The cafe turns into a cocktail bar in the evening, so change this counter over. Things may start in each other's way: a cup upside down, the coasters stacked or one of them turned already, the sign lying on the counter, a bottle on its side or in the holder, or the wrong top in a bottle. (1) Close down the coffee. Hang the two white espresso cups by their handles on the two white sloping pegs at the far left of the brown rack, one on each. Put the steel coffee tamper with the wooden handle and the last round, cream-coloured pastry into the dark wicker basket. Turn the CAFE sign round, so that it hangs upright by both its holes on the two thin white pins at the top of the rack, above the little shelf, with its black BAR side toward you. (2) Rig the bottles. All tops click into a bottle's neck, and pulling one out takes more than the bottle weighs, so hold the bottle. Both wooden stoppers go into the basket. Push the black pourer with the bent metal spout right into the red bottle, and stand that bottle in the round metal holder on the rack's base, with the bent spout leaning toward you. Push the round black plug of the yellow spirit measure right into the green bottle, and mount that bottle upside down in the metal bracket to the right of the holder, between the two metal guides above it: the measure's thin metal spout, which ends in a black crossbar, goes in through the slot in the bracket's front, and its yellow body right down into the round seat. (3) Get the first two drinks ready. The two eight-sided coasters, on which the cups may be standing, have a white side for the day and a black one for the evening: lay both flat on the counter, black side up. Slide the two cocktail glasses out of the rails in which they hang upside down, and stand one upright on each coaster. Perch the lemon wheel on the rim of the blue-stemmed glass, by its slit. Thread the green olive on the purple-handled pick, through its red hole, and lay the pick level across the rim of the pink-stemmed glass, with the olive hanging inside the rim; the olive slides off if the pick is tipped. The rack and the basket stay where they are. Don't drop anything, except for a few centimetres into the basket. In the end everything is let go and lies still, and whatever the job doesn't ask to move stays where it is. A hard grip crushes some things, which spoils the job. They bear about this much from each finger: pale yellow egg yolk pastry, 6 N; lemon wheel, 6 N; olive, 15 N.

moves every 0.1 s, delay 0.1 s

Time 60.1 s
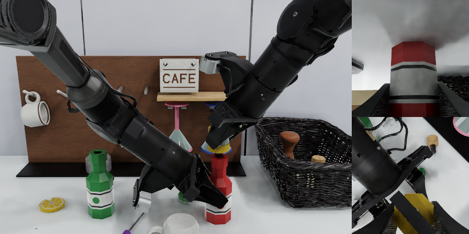C517 R517553393455581536564501577034 L521580392577564507493499600044

R500485500
R501493499
R501495499
R500495499
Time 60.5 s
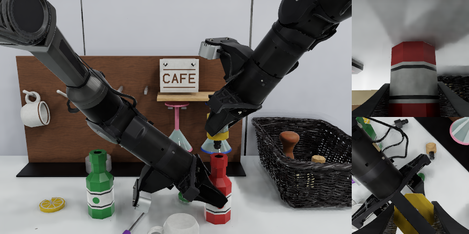C517 R517549393454581537564501577034 L521580392577564507492499600044

R500495500
R500496500
R500498500
hold
